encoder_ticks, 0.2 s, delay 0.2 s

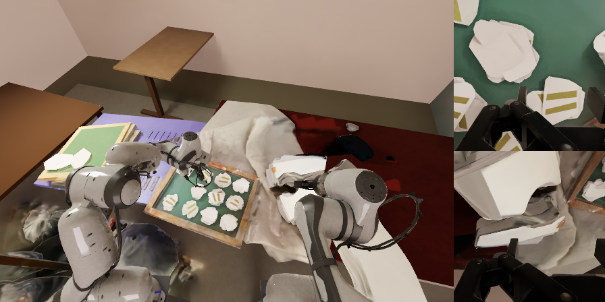R joints -4 -64 -8 -161 -2 126 -8, 348 -364 401, 49 2 -87, 2 100 3, 89. L joints 7 29 -24 -114 19 141 31, 583 130 74, 2 0 -100, 88 48 1, 73. Camera -48 -64 1094, 62 3 -78, 3 -100 -1
2005,1321,1959,221,2023,3485,1956,89,2126,2380,1772,746,2259,3648,2404,73

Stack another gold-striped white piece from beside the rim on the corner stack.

2005,1321,1959,221,2023,3485,1956,89,2077,2488,1791,885,2281,3599,2402,73
